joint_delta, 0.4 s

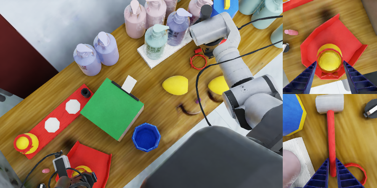R joints -23 -19 -24 -58 -2 71 3, 310 -477 16, 0 -26 -96, -91 39 -11, 18. L joints 4 27 -19 -118 18 82 81, 260 208 93, 25 -9 -96, -31 -95 1, 64. Camera 173 -1 1135, 15 -14 -98, -68 -73 0

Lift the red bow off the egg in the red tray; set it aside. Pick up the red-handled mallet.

R503490525500485502515489 L498500499500497506500492
